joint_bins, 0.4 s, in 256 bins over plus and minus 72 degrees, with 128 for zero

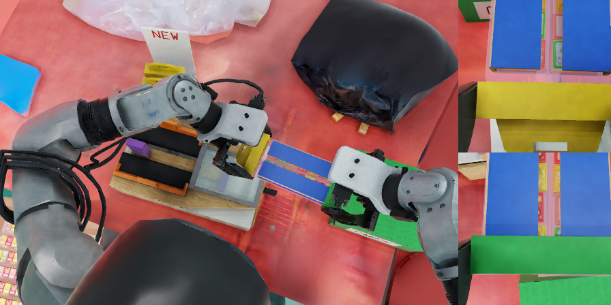R joints -81 -72 65 -6 39 25 65, 273 -106 206, -4 51 -86, 100 5 -2, 73. L joints -60 59 -45 -12 -42 37 -51, 267 27 188, 2 -77 -64, -100 -5 3, 74. Camera 115 -1 788, 22 11 -97, 46 -89 0

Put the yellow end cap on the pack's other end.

128 128 128 128 128 128 128 198 127 126 128 127 127 130 130 199
